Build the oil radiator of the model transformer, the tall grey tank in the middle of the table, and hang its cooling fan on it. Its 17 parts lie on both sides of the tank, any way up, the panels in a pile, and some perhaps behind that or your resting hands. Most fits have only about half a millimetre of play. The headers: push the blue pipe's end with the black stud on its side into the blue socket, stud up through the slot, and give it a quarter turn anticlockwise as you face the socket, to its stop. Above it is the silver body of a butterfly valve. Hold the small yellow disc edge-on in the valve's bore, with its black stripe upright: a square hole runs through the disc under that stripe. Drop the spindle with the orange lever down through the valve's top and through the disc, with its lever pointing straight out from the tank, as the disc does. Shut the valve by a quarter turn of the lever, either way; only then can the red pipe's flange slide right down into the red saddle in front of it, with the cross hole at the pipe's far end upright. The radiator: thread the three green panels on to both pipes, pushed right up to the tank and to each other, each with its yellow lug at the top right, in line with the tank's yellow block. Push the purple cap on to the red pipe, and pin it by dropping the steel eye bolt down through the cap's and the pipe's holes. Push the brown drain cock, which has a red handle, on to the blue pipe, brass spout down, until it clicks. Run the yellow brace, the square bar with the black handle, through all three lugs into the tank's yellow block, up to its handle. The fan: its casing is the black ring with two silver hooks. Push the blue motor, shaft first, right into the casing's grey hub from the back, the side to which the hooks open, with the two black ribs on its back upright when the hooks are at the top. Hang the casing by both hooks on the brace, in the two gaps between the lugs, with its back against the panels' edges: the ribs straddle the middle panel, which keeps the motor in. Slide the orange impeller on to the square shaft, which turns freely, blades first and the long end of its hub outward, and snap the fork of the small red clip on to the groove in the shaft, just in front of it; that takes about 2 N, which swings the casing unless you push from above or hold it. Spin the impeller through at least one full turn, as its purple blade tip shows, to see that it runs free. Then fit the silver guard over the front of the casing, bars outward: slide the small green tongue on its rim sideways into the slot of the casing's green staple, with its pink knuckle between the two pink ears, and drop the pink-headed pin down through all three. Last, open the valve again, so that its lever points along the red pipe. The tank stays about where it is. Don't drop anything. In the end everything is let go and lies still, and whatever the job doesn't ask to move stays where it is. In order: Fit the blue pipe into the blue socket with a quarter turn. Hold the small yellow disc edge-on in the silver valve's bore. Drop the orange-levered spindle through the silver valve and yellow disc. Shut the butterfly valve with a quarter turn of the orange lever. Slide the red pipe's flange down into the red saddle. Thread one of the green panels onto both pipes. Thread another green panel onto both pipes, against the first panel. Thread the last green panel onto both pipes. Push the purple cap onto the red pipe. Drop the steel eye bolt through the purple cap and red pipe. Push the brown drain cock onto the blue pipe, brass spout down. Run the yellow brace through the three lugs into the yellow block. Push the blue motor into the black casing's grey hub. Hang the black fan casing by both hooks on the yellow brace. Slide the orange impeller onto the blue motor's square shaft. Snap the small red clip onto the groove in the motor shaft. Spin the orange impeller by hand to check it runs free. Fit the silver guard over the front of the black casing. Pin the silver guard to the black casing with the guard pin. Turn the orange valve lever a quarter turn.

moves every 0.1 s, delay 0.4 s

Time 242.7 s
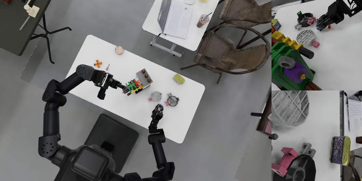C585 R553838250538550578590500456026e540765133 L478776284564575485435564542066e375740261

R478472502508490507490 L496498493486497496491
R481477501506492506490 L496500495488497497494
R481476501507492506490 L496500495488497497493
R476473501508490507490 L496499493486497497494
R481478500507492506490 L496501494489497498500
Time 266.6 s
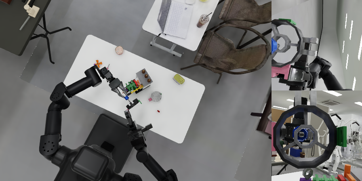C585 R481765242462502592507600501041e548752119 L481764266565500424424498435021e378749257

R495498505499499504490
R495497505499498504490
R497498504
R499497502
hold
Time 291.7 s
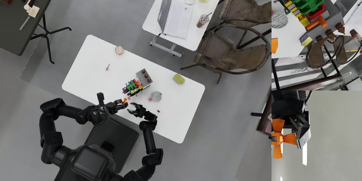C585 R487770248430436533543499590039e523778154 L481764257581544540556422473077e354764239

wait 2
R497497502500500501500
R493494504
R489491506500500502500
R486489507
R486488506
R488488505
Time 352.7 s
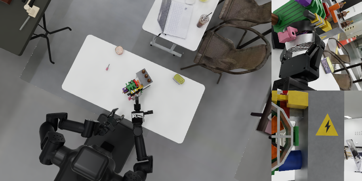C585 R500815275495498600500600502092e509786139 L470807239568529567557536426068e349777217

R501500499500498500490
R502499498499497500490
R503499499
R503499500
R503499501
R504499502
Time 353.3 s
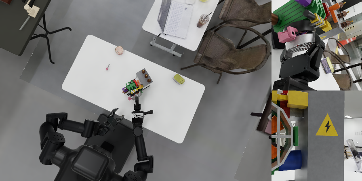C585 R500815275494499600500600502092e510786139 L470807239568529567557536426068e349777217

R504499502
R502499501
hold
hold
hold
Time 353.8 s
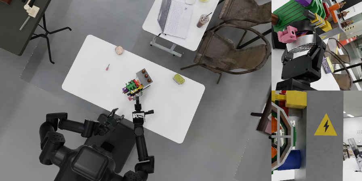C585 R501815275493500600501600501092e511785139 L470807239568529567557536426068e349777217

hold
hold
hold
hold
R501500500500501500490
R500500500500503500490
R500500500500504500490
R499500500
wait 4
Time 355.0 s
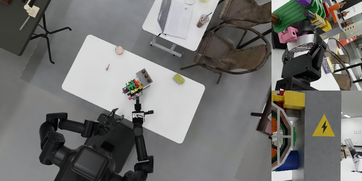C585 R501815275496499600501600501092e510786139 L470807239568529567557536426068e349777217

R499500500500501500515
R499500500500501500515
R499501500500500500512
hold
hold
hold
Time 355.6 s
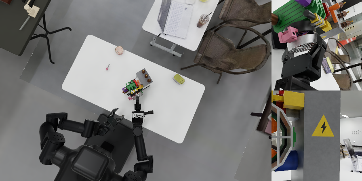C585 R502815275497499600501600501098e509786139 L470807239568529567557536426068e349777217

hold
R500500492 L494502513499498499500
R500500485 L488505525497496498500
R501501480 L483508535498494499488
R501501479 L482508535498494498488
R501501479 L482508535497494498492
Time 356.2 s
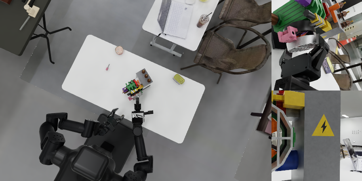C585 R501815275497499600501600501106e509786138 L470807240568529567558535426068e349776217

R501501486 L487507524498496500500
R497500485 L488506524499496499491
R494498481 L485508528498495498491
R491499476 L481510535498494498494
R494500484 L487507523499496499500
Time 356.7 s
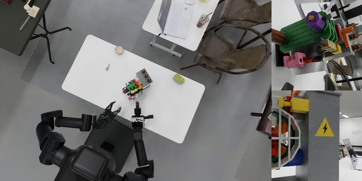C585 R501815266497499600501600501106e511785130 L463810254563530572566529430058e344773219

R488499484500501500500 L487508523499496499492
R482496481 L486510528497495498492
R475498477499501501500 L482512535497494499495
R484499484e486500485 L488507523499496499500
R483499484500501500500e485500485 L488507524499496499495
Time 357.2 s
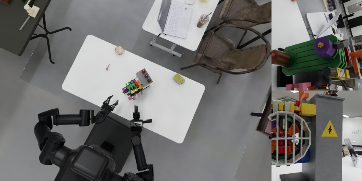C585 R499814257497499600501600501106e510784122 L457814267559531575572523434048e342770220

R482497481500502500500 L486510528498495498495
R476498477499502501500 L483512534498494498500
R483499484 L489507523499496499500
R486500488 L489507523499496499500
R488498489 L487510528498495497500
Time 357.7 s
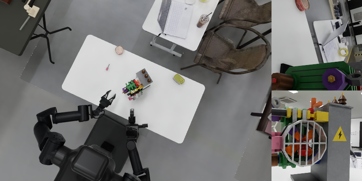C585 R490813248500499600502600501106e504783115 L450818279554532578577518439040e342770221

R485498486500501501500 L483512534498494497500
R490499490 L489507523498496499500
R493500494 L490508523499496499500
R495499495 L488511528498495498500
R493498494 L483514533497494498500
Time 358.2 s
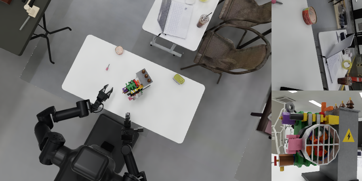C585 R482812241501499600502600501106e500782109 L444824292548534581583512445038e343770221

R495499496 L489507523499496498500
R498499499 L490508523499496498500
L489513527498496498500
L485513530499495498500
L489508523499496498500
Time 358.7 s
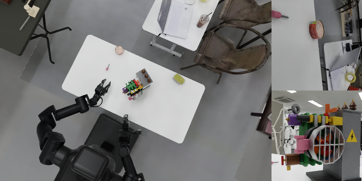C585 R479811238502500600502600500106e498781106 L438830305543536583587508451038e346772222

L492507518499496499500
L493506517499497499500
L494505514
L494503513500498499500
L495503511
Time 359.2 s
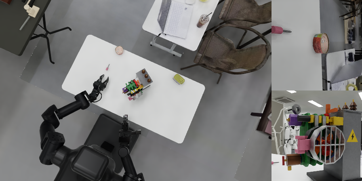C585 R478811238502499600501600501106e498781106 L432836315539537584590503457038e351774223

L497502507499498499500
L497501507
L497501507
L496502508500499499500
L496502508
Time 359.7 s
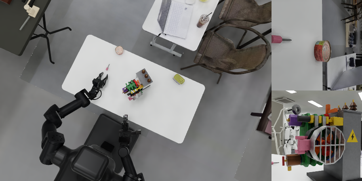C585 R478811238502499600501600501106e498781106 L430839321537538585591501459038e354775224

L498501506
L499499504
L500498502
L499498502
L499499502
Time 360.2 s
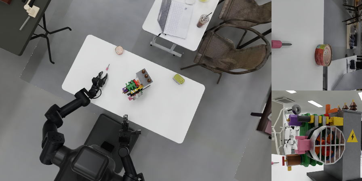C585 R478811238502499600501600501106e498781106 L429840323536538585592500461038e356776225

L499499502
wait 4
L502502505
L504504509
L506505513
L507505513
L505503509
L505502507
L505504506
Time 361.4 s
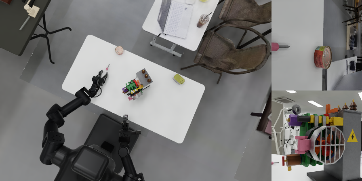C585 R478811238502499600501600501106e498781106 L429841327536538585592500461038e358776226

L505503506
L504503505
L504503505
L505503505
L505503504
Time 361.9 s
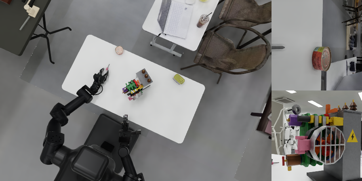C585 R478811238502499600501600501106e498781106 L431843331536538585592500461038e364777228

L503501502501500500469
L502501500501500500469
L501502499500501500480
L501501498500501501493
L501501498500500501493
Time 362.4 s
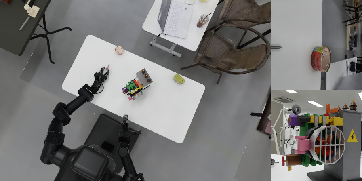C585 R478811238502499600501600501106e498781106 L432844334536537586592500461032e368777230

L501502498500500500493
L501502499
hold
hold
hold
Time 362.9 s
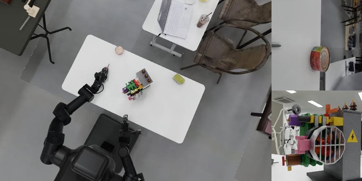C585 R478811238502499600501600501106e498781106 L432844334536537586592500461014e369778230

L500492499
L500483499
L502473493504506500490
L504469486507511500490
L504478479509515500490
L505486475510517499490
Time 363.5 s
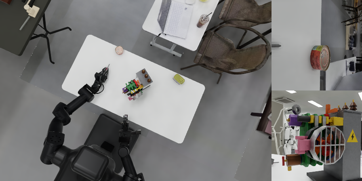C585 R478811238502499600501600501106e498781106 L433842334536537586592500461014e367777229

L504493474510516500490
L504492475510516500490
L504491475510516500490
L503491476510515501490
L504491475511515501490
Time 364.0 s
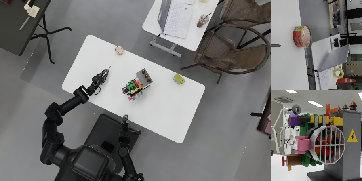C585 R478811238502499600501600501106e498781106 L436831325556525579581506441014e356774228

L504490474511516501490
L505490474511515501490
L505488474512514502490
L506488473513514502490
L505487474513514502490
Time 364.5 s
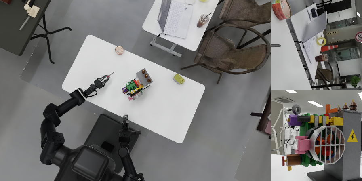C585 R478811238502499600501600501106e498781106 L440825311577511562560520422014e352773227

L506487473514513503490
L506485473515513503490
L507484472514513503490
L508484473515512503490
L508483473515512503490
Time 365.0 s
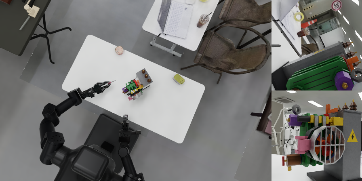C585 R478811238502499600501600501106e498781106 L444820296591503541537541416014e351772227

L508483475515512503490
L508484477515512504490
L508484479514512504490
L505488489509507502490
L504489492508506501490
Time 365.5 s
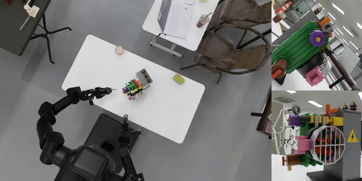C585 R478811238502499600501600501106e498781106 L448814280598502519514564425014e347768229

L505491488509507503490
L505488489509507502490
L503491494505504501490
L502493496504504501490
L502494495505504501490
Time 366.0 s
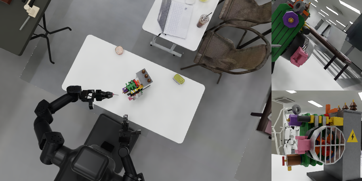C585 R478811238502499600501600501106e498781106 L452810271600506503497578438014e344764232

L503493494505504501490
L503493495505504501490
L502494495505504501490
L502494495505504501490
L502495497504503501490
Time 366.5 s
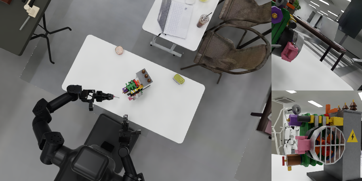C585 R478811238502499600501600501106e498781106 L453807267599510496490584446014e343761233

L501495500
L500496501
L500497501
L500498501
L500498501
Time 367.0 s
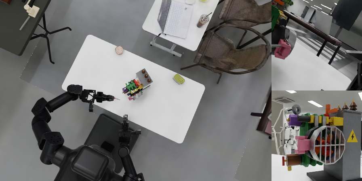C585 R478811238502499600501600501106e498781106 L454806264599512491485587453015e342760234

L500498501
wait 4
L504496493506505503490
L507493486512510506490
L510489487514511506490
L511489490514510507490
L511490492514510507490
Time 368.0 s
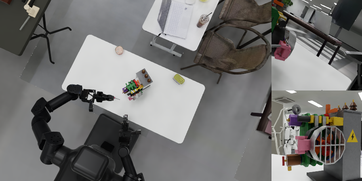C585 R478811238502499600501600501106e498781106 L455805263598514489483588455015e342760234

L511490493515510507490
L512491495515510508490
L513491496514510508490
L514491498514510508490
L514491497514510509490
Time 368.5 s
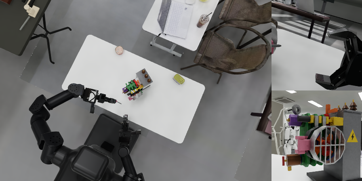C585 R478811238502499600501600501106e498781106 L459802257592531476464592483015e343756238

L515490498514509509490
L515491499514510509490
L515492500514510509490
L515492502514509509490
L515492503514509509490
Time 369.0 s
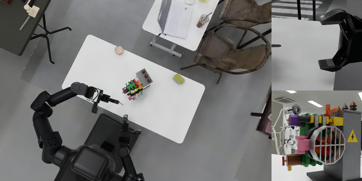C585 R478811238502499600501600501106e498781106 L464799256581551472449586511015e347753244

L515492502514509509490
L515493504515508509490
L515493504515508510490
L515493504514509510490
L516493504514509510490
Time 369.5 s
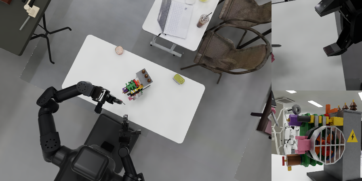C585 R478811238502499600501600501106e498781106 L470796256563574477438566543015e360751252

L516493504514508510490
L516493503514509510490
L515494504514509510490e535479510
L515494504514508510490e535478508
L513496505514508510490
